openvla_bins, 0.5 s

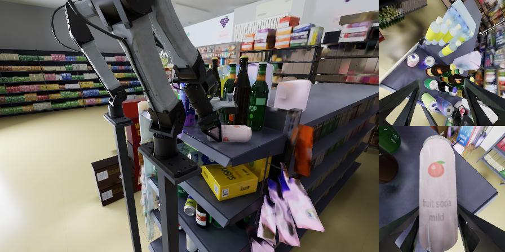R 100 27 595, 49 81 33, -8 42 -90, 64. L -108 -428 854, 62 47 63, 78 -40 -48, 82. Camera 482, 0 -94 -34

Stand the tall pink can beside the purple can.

131 128 127 129 125 136 235 128 128 128 128 128 128 214
